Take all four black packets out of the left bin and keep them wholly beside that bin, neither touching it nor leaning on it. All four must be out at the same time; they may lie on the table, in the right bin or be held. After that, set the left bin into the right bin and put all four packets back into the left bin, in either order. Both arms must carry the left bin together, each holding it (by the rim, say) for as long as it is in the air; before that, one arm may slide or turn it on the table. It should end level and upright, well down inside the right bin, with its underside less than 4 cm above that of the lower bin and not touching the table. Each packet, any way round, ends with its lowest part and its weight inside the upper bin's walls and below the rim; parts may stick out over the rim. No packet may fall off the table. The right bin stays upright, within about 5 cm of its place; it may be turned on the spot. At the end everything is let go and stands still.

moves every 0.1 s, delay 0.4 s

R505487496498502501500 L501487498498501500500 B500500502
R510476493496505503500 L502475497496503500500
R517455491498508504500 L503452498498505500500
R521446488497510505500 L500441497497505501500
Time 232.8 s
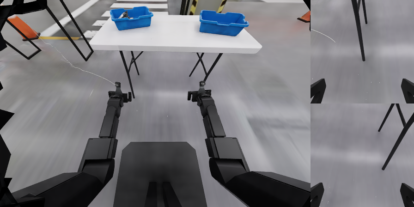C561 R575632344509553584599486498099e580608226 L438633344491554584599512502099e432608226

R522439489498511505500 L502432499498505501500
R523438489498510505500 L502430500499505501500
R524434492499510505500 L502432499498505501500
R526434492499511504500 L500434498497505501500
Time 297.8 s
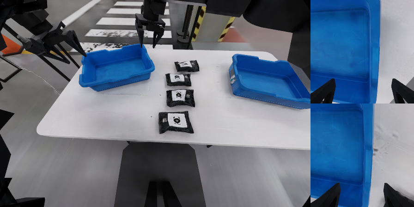C560 R491553357479598494593522531056e560494312 L421552333521597508407522472073e379489263

L497501499
L498500499
hold
hold
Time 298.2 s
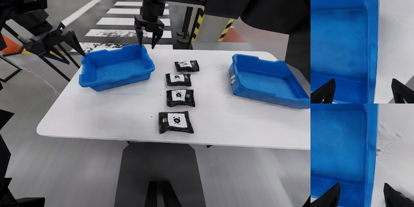C560 R490554357479597493592522531056e559495313 L420553333521598507407522471073e379489263

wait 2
R501510501 L500510500500500500479
R502520501 L500520500500499500479
R502519500 L500518498499499500489
R503515500 L502512497
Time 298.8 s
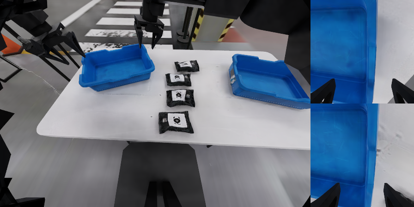C560 R490554357479597493592522531056e559496313 L419553333521598507407522471073e379490263

R503512502 L503510499
R503514500 L503513498
R503514500 L503511498e498509501
R504509501 L503506499e498507500
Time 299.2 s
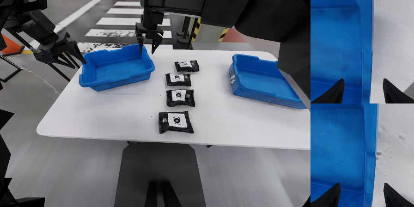C560 R489560357478597493592523531056e559499314 L418560334520598508407521469051e379492264

R504507501 L503504500
R504509501 L503502501
R504510501 L503504500
R504511500 L503505500
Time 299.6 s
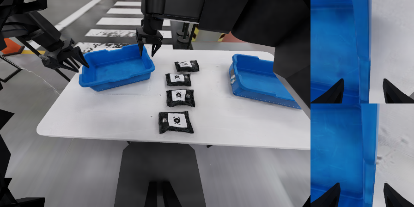C560 R489564356478597493592524531056e559502314 L418565333520598506407521469051e379494265

R504509501 L503503500
R504505501 L503500500
R504503501 L503498501
R504502501 L503498501
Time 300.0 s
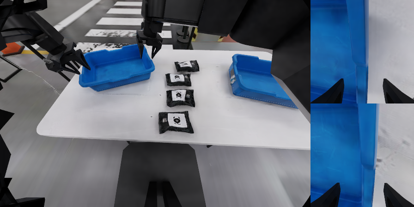C560 R489567356478597493592524531056e559503314 L418568333520598506407521469051e378496265

R504502501 L503498501
R504502501 L503498500
R503501501 L502498500
R502500501 L502499500
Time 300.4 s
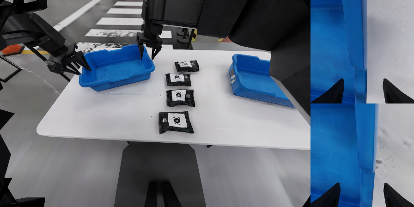C560 R489568356478597493592524531056e559504314 L418568333520598506407521469051e378496265

hold
hold
hold
R500498500500500500460 L500499500500500500460
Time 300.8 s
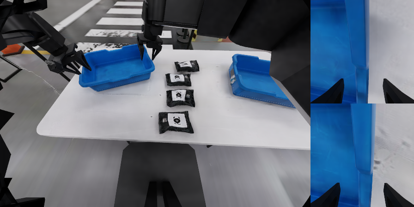C560 R490568356478597493592523531056e559504314 L419568333520598507407521469051e378496265

R500499500500500500460 L500499500500500500460
R500499500500499500460 L500499500500500500464
R500499500500500500480 L500499500500500500484
R499498499499500501488 L500499500500500500487
R499498499499500501488 L500499500500500500487
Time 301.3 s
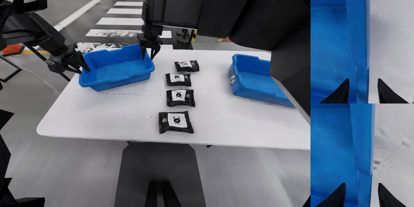C560 R490569356479597493592523531021e559504314 L419568333520598507407521469016e378496265

R499498500500500501488 L500499500500500500487
R499485499 L500487500
R500472499 L501474500
R507455500 L507457501
R514441501 L512445503503501501490
R523451497503502501490 L521453505504504501490
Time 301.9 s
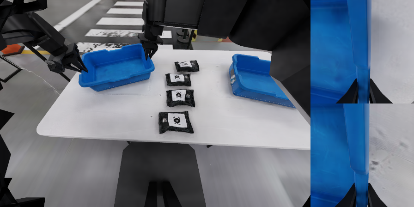C560 R490569357479597492592522531013e559502314 L419568333521598506408521469013e378495265

R527466494502505501490 L527465507504506501490
R519485493 L519482503501504501490
R520489493501503500490 L521487503501505501490
R526488490501504500490 L528488503502506501490
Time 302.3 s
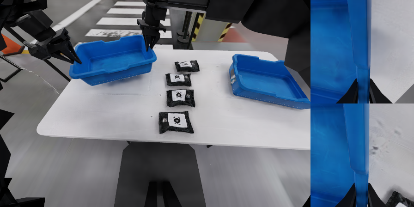C560 R494552356479597493593522530013e563495312 L422552332522597506408523469013e379491264

R534488488501505500490 L536488504502507501490
R533490488501505500490 L537491504502508501490
R532494487500505500490 L538494503501508500490
R532496486500505500490 L539495503501508500490
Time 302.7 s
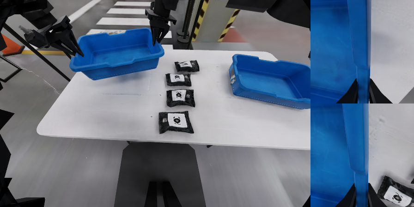C560 R503549352478597493594523525013e574492310 L430548332522598504406522474013e383487268

R532496485501505500490e534504488 L539495502502508500490
R531495485501504500490e533505487 L539494502502508501490
R528495486501504501490 L539496501501508501490
R528498485500504501490 L539498501500508501490
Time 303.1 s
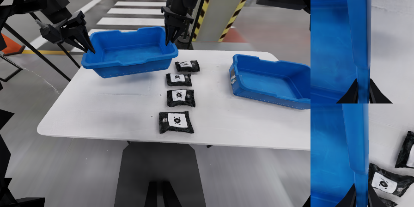C560 R517548348478597495596523517013e587491306 L443547334522598503404522482013e388485275

R529498485500504501490 L539498501500508500490
R529497486500505501490 L539498502501508500490
R528497485500505500490 L539497501501508500490
R528496485500505500490 L540496501501508500490
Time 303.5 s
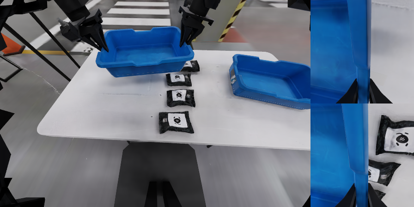C560 R531547343478598498597522510013e600492300 L456546335522598502403522489013e395484282

R530496486501505501490 L541495502501508500490
R530495486501505501490 L542494503501508500490
R529494486501505500490 L541494502501508500490
R529494486501505500490 L540494502501508500490
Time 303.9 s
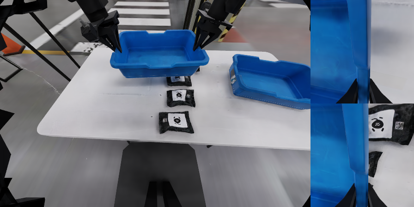C560 R543548338478598498597522502013e612493293 L468547335522598500402522497013e403483289

R529494486501505500490 L541495501501508499490
R530495486501505500490 L542497501501508499490
R530495486501505500490 L541497500500507499490
R530495486501504500490 L541496500500507500490
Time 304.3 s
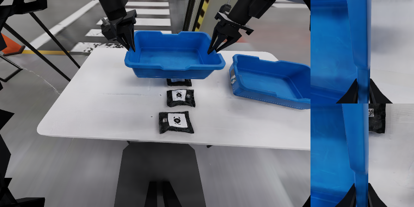C560 R556548333477597501597523494013e622494283 L481546337521598499402521505013e412483296

R530495487501505499490 L541496500501507500490
R530496486501505499490 L540497501501507500490
R530497486501505500490 L539497501500507500490
R531497486501505500490 L540497500501507500490
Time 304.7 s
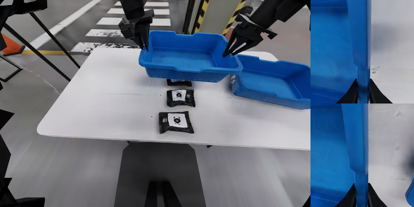C560 R569547327477597502596523486013e630495273 L495546337521598497403521513013e423482301

R530496487501505499490 L539497501501507500490
R530496487501505499490 L538497501501507500490
R530497488501505500490 L536497501501506500490
R528498488501504500490 L532497500501504500490
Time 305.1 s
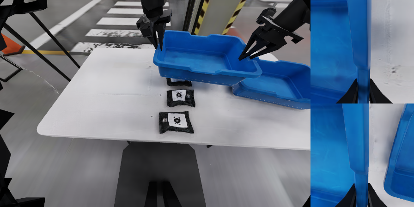C560 R582547322477597504595523479013e637496262 L508546338521598495405522521013e435482305

R520497492501503499490 L524497500
R517497496e503493485 L519497499
R515497498e502492487 L517497499
R516498497 L517497498
